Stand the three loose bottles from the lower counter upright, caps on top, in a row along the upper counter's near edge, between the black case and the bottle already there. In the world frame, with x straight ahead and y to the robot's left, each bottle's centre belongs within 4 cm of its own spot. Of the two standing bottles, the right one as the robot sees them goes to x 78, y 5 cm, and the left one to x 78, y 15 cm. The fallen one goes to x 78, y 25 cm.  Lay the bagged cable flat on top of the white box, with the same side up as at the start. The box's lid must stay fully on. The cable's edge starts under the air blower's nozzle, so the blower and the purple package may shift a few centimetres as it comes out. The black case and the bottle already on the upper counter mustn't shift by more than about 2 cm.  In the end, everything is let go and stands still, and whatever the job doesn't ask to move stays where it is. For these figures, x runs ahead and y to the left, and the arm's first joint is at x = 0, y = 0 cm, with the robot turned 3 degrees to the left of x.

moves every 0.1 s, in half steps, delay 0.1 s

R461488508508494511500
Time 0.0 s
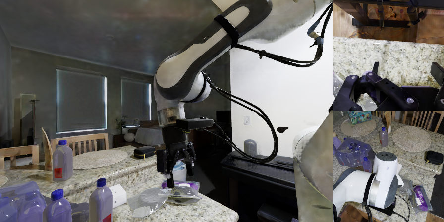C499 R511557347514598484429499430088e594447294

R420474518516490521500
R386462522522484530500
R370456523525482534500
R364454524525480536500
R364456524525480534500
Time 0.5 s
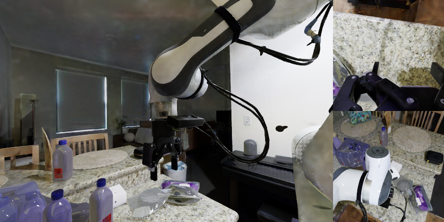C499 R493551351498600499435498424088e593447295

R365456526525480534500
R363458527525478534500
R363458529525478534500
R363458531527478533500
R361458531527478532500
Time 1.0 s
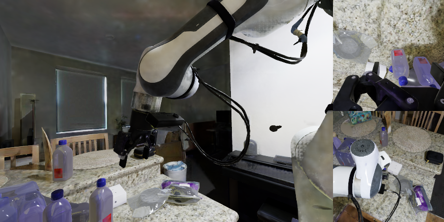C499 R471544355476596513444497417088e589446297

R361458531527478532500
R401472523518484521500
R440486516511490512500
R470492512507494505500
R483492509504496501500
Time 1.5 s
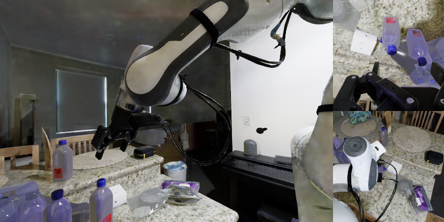C499 R453539359460589521451499413088e581444301

R489492508
R489492508
R493494507
R495498507
R497500505
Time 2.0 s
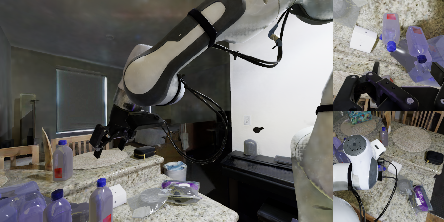C499 R451537359459588522453500412088e581444302

hold
hold
hold
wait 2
R487526519494500489500
R473552540487500476500
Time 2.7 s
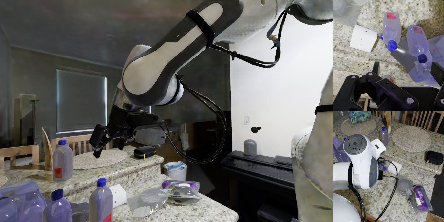C499 R451538360459589522453500412088e579444303

R466570545487500474500
R459574543485500476500
R463574532489500484500
R469568520492500489500
R479544508497500493500
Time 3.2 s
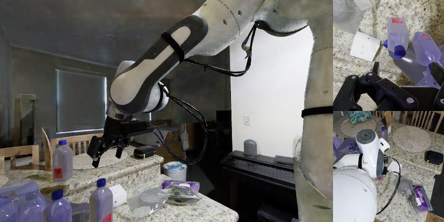C499 R446549367469594517453500412088e567445313

R486522503
R491504498
R495498497
R499496496
R501498496
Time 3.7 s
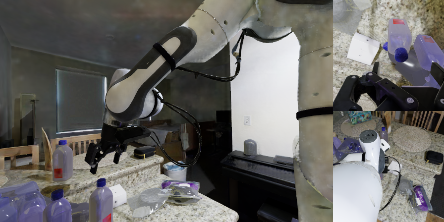C499 R444553368472595515454501411088e562446317

hold
hold
hold
hold
hold
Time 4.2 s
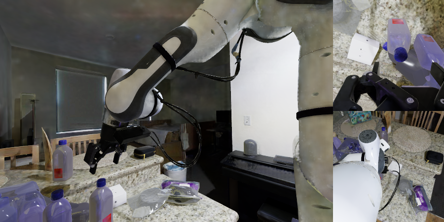C499 R444553368472595516453500412088e562446317

hold
R496526503500500500480
R491552508500500500480
R486568511498500500482
R480578512498500502492
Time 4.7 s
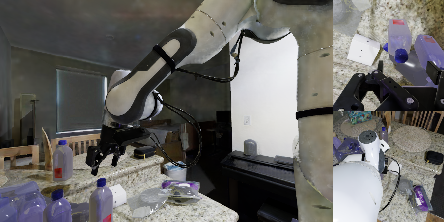C499 R444556368472595516453501412071e561446318

R480568514
R482556514
R486536513
R488518511
R490508510
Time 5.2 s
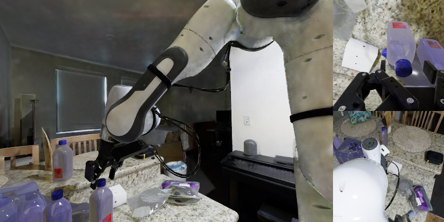C499 R442566369472595515453500412067e555448323

R492502510
R492502510
R492504510
R493504507
R495504505
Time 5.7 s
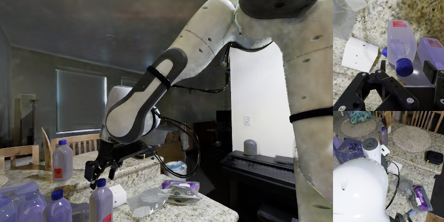C499 R441566370472595515452500412067e554448323

R496504503
hold
hold
hold
hold
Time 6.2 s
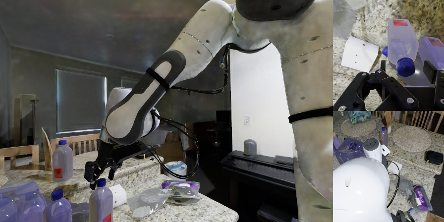C499 R441567370471595515452500412067e553449324

hold
R502498498500498500460
R502498498500498500460
R502498498500498500460
R502498498500498500460
R502498498500498500460
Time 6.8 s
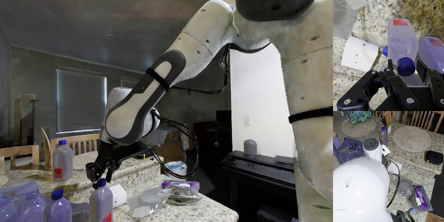C499 R441567370471595515452500412041e553449324

R502498498500498500464
R502500500500500500469
R502500500500500500469
R502500498500500500469
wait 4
R502484500
R502468502500502500490
R503436506500506500490
R502404512500508500490
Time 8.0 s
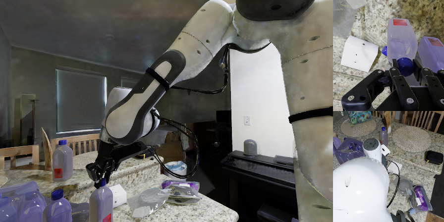C499 R441566370471595515453500412031e555448323

R501362518500510500490
R501334524500512500490
R501328545500512500490
R500334563500514500490
R500370596500514500490
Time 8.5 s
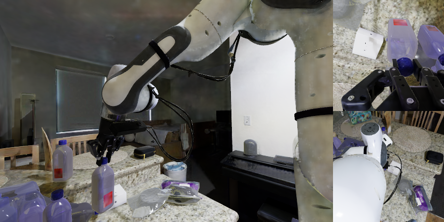C499 R441546374472595517447500415031e560446319

R499402622500514500490
R497436641498514498490
R491458653498512498490
R484472658496512499490
R480476659496512499490
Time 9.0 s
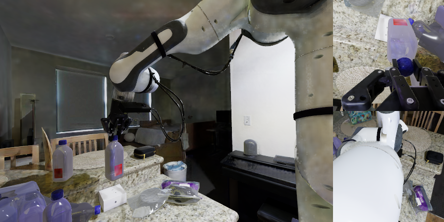C499 R443531396474594521440501420031e560447322

R478476659496512499490
R478474659498510500490
R477474653498510500490
R480478647498510500490
R481482640498510500490
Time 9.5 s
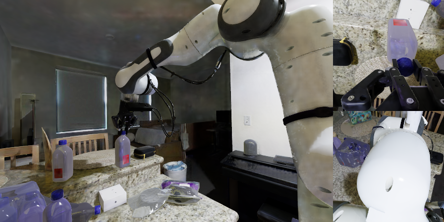C499 R443530424476594523434501425031e552452335

R480486636498510500490
R481490622498508500490
R482494607496506501490
R484504576
R485514550
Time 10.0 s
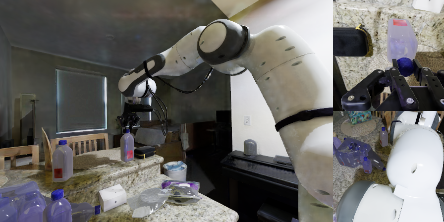C499 R443531445477595524430501428031e545460346

R487518529
R489520516
R491514514
R491510514
R491500514
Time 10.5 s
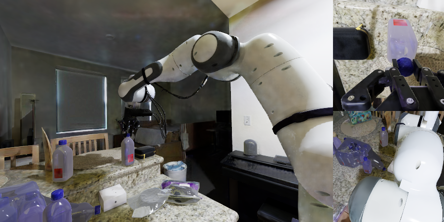C499 R442538448479595522430501429031e542464350

R492496512
R492496512
R492496512
R492496512
R492496512
R492496512
R494496511
R496496509
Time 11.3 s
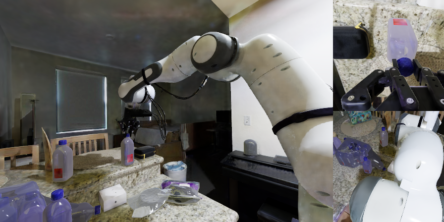C499 R441538449478595522430500429031e542464351

R497496505
R498496502
R498496498
R500496498
R500496498
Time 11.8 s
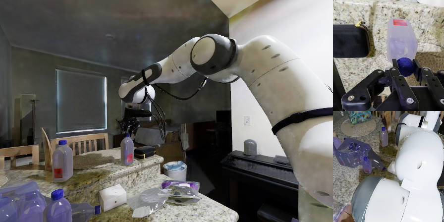C499 R441538450477595522430500429031e541465351

hold
hold
hold
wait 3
R502500498500500500530
R502500498500500500530
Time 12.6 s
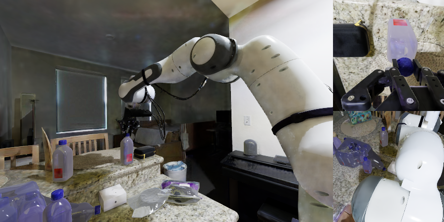C499 R441538450477595522430500429031e541465351

R502500498500500500530
R504504497500500498522
R507514495500500498513
R507518493
R507518493
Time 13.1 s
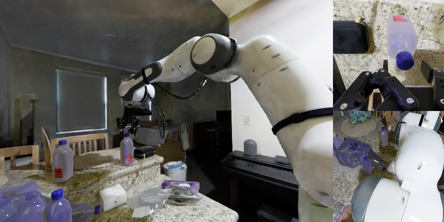C499 R440535450476594523430499429060e541465351

R507514495
R506508497
hold
hold
R500496502
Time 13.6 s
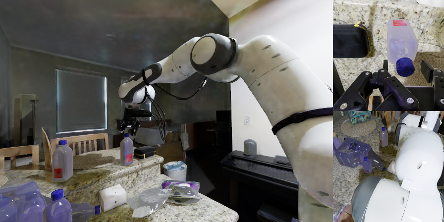C499 R441538450477595522430499429060e542465351

R502496500
R511466492
R517436482
R513430451500498498528
R511440418497494496528
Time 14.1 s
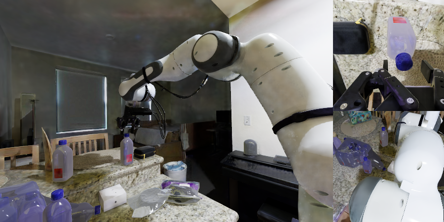C499 R441533449475594524430500429061e543463349

R497476380497488494525
R488506354495484495516
R481528341497482494507
R477534341498482498500
R478534345500484498500
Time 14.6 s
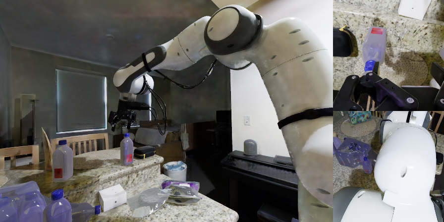C499 R437529427474595520438500422087e547456340

R479532349500484500500
R477528352500486500500
R477526352500486500500
R476526354500486500500
R474524354502486502500
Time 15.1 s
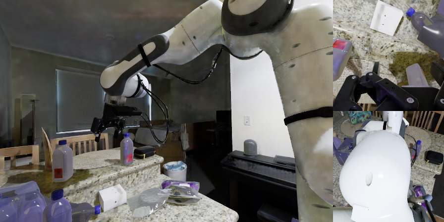C499 R431536397473595516449500414087e551451330

R472524357502486502500
R470524359502486502500
R470524359502486502500
R469524361502486502500
R468528378502488500500
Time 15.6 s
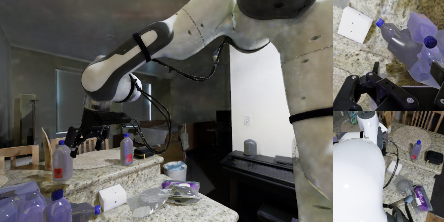C499 R425543365470595512462500407087e553449323

R468532396502488500500
R467542435
R463554466
R468544492
R470530502
